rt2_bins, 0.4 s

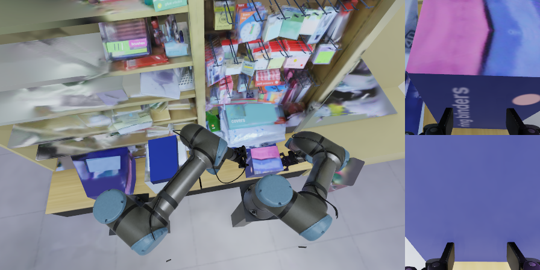R 343 -587 284, -1 88 -48, 100 1 0, 60. L 343 -360 420, -2 -66 -75, -100 3 0, 60. Camera -154 -39 1804, 47 -2 -88, -9 -100 -2

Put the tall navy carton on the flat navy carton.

0 128 128 130 124 128 128 80 128 128 113 128 128 128 80
